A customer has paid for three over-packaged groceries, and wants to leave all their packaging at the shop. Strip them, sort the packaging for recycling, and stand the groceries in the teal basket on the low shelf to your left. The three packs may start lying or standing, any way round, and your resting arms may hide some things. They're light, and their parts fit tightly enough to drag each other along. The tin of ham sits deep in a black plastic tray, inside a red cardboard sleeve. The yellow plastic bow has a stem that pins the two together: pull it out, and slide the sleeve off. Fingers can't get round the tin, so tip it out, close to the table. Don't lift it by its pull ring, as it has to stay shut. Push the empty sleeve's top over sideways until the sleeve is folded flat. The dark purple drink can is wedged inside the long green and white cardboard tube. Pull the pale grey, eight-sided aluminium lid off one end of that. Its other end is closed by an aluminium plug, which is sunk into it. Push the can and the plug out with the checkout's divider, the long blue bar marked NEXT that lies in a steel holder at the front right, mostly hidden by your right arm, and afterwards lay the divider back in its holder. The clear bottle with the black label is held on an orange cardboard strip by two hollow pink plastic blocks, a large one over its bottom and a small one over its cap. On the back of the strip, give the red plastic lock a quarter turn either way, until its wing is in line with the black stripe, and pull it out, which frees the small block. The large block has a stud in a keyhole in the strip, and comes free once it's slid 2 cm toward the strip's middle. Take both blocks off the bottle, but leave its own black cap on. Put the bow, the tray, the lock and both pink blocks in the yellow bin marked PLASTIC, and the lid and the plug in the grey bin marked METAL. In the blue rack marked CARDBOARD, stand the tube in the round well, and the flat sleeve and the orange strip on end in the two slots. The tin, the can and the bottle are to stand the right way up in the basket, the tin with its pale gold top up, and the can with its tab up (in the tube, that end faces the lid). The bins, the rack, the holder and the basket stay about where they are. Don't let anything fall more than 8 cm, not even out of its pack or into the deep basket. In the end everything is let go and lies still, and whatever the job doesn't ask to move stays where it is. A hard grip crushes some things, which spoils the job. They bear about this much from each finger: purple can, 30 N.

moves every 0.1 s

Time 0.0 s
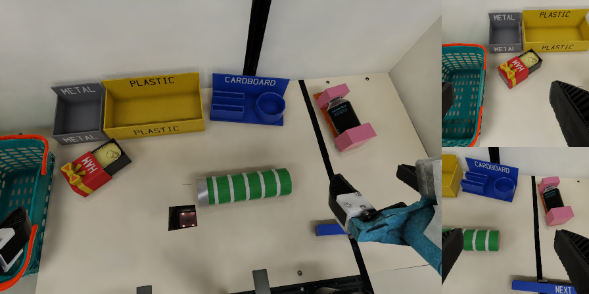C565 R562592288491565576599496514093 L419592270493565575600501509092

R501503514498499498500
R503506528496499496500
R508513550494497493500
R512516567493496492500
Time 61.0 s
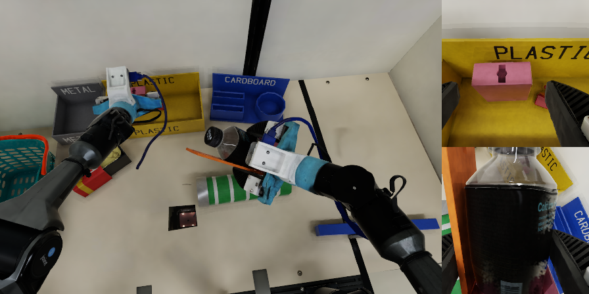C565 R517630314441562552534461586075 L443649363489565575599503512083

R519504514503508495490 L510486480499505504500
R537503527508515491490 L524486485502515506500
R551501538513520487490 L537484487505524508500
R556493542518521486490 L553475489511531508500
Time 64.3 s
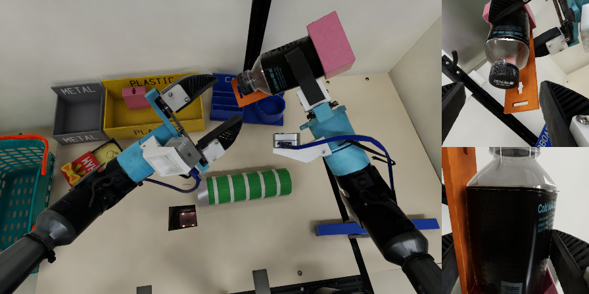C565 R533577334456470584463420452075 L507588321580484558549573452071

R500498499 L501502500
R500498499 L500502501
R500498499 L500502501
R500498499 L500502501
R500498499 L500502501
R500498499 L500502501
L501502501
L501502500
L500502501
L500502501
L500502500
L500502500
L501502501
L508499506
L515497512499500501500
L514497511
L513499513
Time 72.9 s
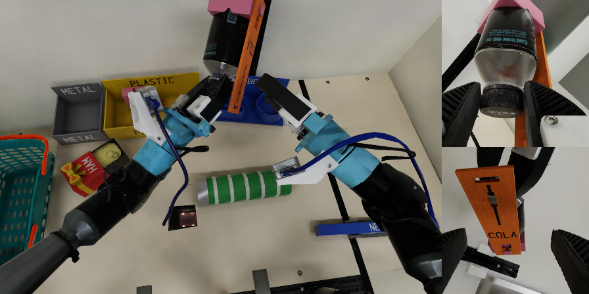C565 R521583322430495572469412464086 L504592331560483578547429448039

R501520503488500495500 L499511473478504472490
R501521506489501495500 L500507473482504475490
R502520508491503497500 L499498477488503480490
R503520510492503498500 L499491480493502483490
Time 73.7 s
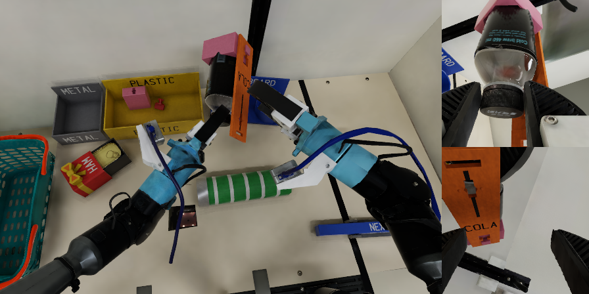C565 R519587321428505569467410472086 L505604322559494581524406475039

R506512510496504499500 L497473494507500495490
R506512510496504499500 L497474494507500496490
R506512510496504499500 L497475495507500496490
R506512510496504499500 L498476495507500496490
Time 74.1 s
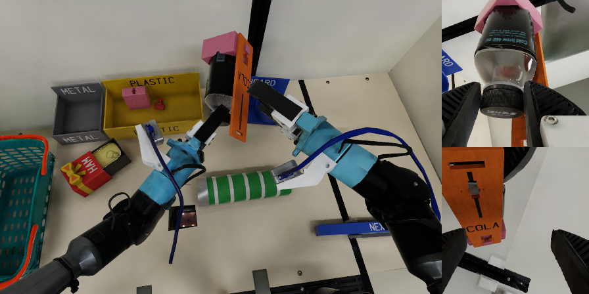C565 R519587321428505569467410472086 L505604322559493581523406475039

R506512510496504499500 L498476495507500496490
R506512510496504499500 L497476495507500496490
R506512510496504499500 L497476495507500496490
R505511509497504499500 L497476495507500496490
R504507505498502499500 L497476495507500496490
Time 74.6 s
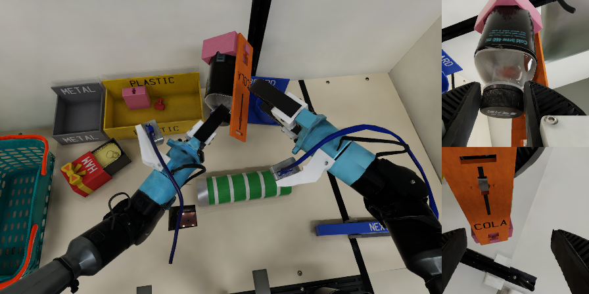C565 R520589323430507571466410475086 L505603322559493581523406475039

R502505502 L497476495507500496490
R501503501 L498479496507500497490
R500503500 L498483496506500498490
R500503500 L498484496505500498490
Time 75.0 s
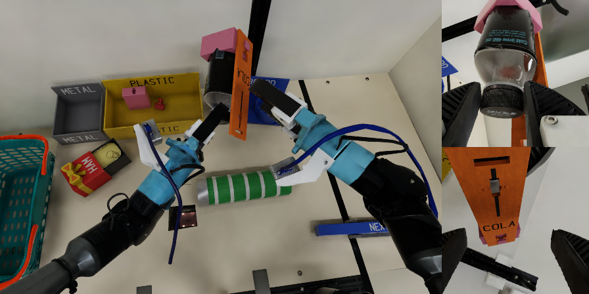C565 R520589324430508571465409476086 L504602322559491581522406473039

R500502500 L498485496505500498490
R500502500 L498485496505500498490
R500502500 L499485496505500498490
R500502500 L499485497505500498490
L499484497505500498490
R500502500 L499484497505500498490
L499484496505500498490
L498484497505500498490
L498484497505500498490
L499484497505500498490
R500509495497501499500 L491492493502498499490
R499519490494502498500 L483500490498496500490
R496529483490502497500 L480509485496496503490
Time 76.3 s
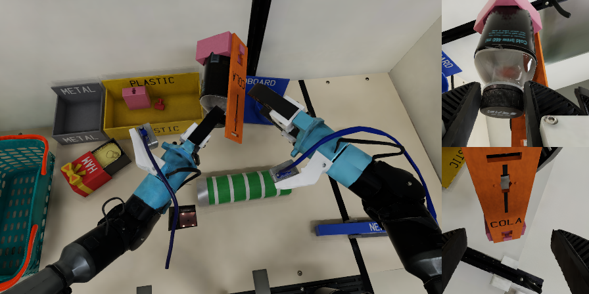C565 R520593322431512571464409480086 L501603320557493582523406477039

R492533478489501497500 L481515483496497506490
R491531477489500497500 L485515483496499507490
R495522484493500498500 L491507487499500505490
R496516485495499499500 L494504487500501505490
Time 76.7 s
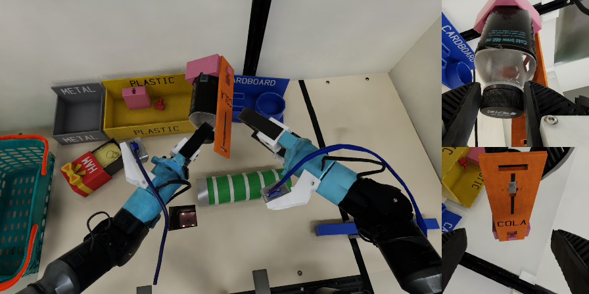C565 R517602316430521568462408489086 L496611316555504583530406485039

R495513485496499499500 L496503486501502505490
R495512485496499499500 L497503486502502506490
R495510487496499499500 L499503487502502506490
R497508490 L500500488503502505490
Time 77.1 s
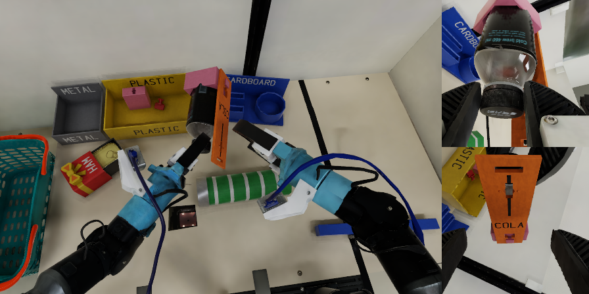C565 R515606312429525566461408493086 L495615312556510582535407487039

R498506492498500500500 L501497490503502504490
R499506494 L500496491503502503490
R499505495499500500500 L500496491503502502490
R499504496 L501497491503503502490
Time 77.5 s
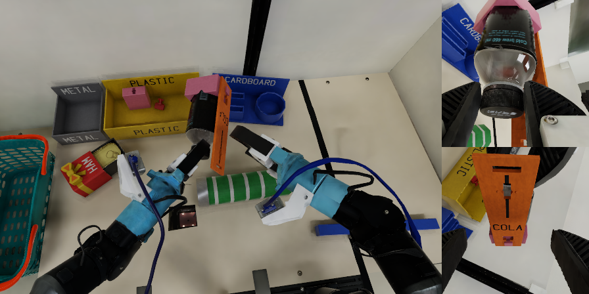C565 R514608310428526565461408494086 L494617310557513581538408488039

R499503496499500500500 L502497491503503503490
R500502497 L502494493503502502490
R501501498 L502491496504501501490
R501501498 L502490497504501500490
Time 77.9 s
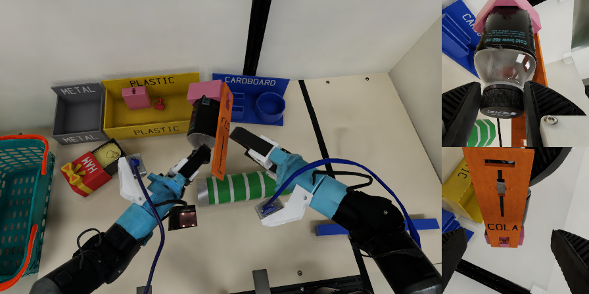C565 R513608309428527564461408495086 L495618308558515580540409487039

R501501498 L501490498504501500490
R500500498 L500490498504501499490
R500501497 L500490499503501499490
R500500498 L500490499503501499490
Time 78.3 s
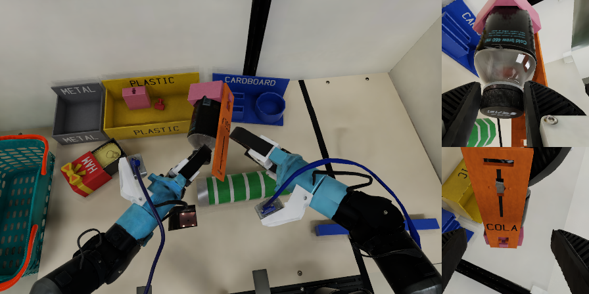C565 R513608309428527564462408495086 L495619308558515580540409487039

R501501498 L500490499504500499490
R501500498 L500489499504500499490
R501500498 L499489500504500499490
R501500498 L499489500504500499490
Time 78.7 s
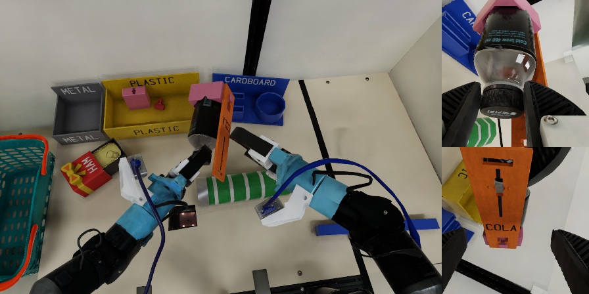C565 R513608309428527564461408495086 L495619308559515580541410487039

R501500498 L499489500504500499490
R501500498 L499489500504500499490
R500500498 L499489500504500499490
R500500498 L499489500504500499490
L499489500504500499490
L499488500504500499490
L499489500504500499490
L500491500503500499490
L500493500
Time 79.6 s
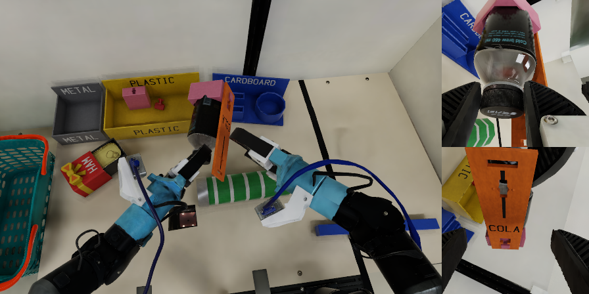C565 R513608309428527564461408495086 L495618307559514580540410486039

L500494500
L500493500
L499493500
L499493500
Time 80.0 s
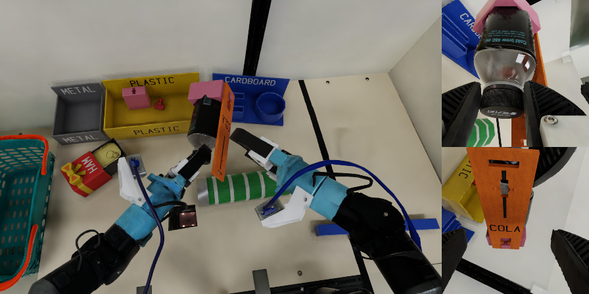C565 R514609309428527564461408495086 L495618307559514580540410486039

L500494500
L500495500
L500495501
R494505504 L500494500
R488510509499500501500 L500494500
R482513516497500502500 L500495501
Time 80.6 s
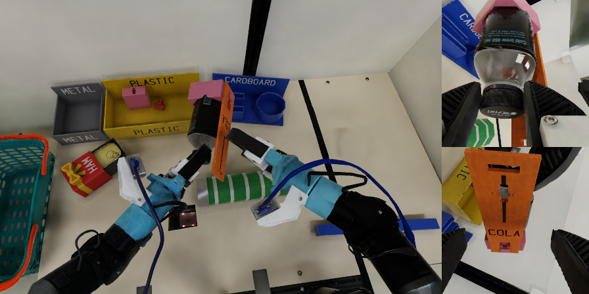C565 R511610310428526564462408495086 L495617307559514580540410486039

R479514521496501502500 L500495500
R480510521497501502500 L500495500
R481504520 L500495501
R488499514 L500495500
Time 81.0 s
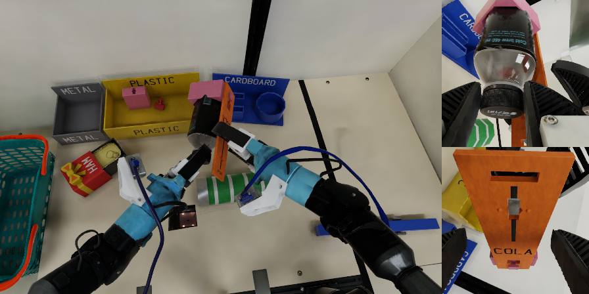C565 R505615315428528563463407499086 L495617307559514580540410486039

R493497509 L500495500
R497497505500500501460 L500494500
R498497504500500501460 L500494500
R498497504500500501460 L500495500
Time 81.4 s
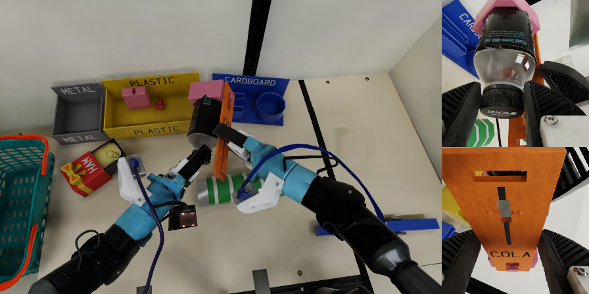C565 R504615316428528563463407499057 L495617307559514580540410486039

R498497504500499501460 L500495500
R498497504500499501460 L500495500
R497496503500499501460 L500495500
R498495512 L500495500
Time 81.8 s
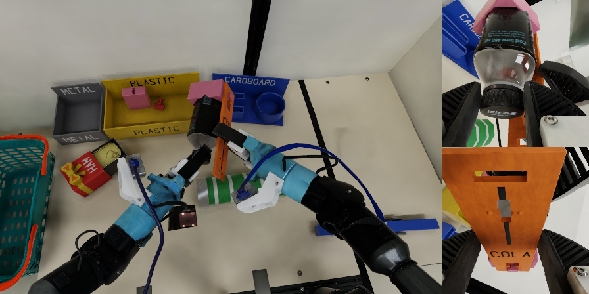C565 R504615317428528563463407499057 L495617308558514580540410486039

R500495522 L500495500
R502494530 L500494500
R503494531 L501495500
R501495522 L501496500
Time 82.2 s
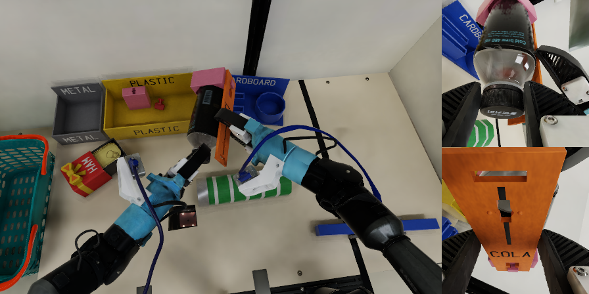C565 R505614324428529563463407500057 L495617308558513580540409486039

R503494518 L501496500
R504492515 L501497499
R505491515 L501497499
R504491512 L501498499
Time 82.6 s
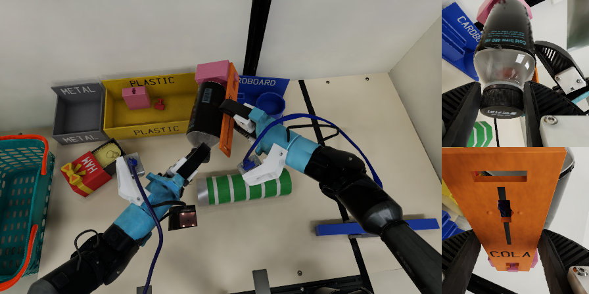C565 R508614330429529564462407501057 L495616308558512580540409485039

R503491509
R503490508
R503489507502498501490
R504489507502498501490 L501501499
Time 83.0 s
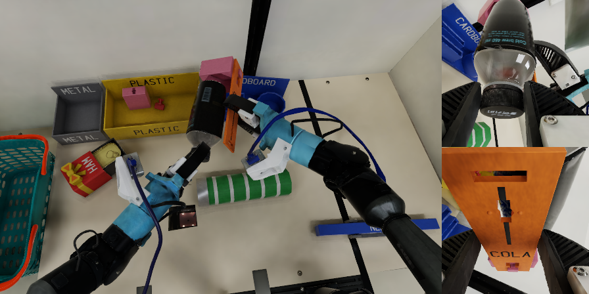C565 R510614332429530564462408501057 L495615308558511580539409484039

R503488506502498502490 L501502499
R501489505502498502490 L501502499
R499489503502498502490 L502503499
R498490502502498502490 L502503499
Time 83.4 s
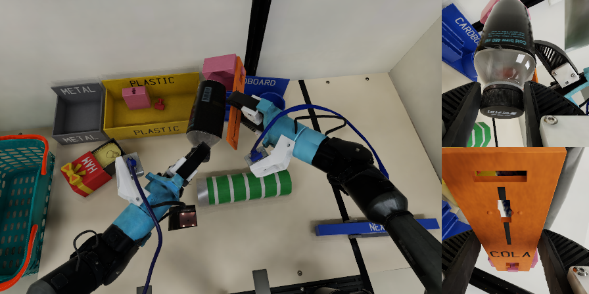C565 R511614333429530564462408501057 L495615308558511580539410484039

R497490501502498502490 L501503500
R497490501502498502490 L501503500
R497490501502498502490 L501503500
R497490501502498502490 L501503500
R497490501502498502490 L501503500
R498492501502498501490 L501503500
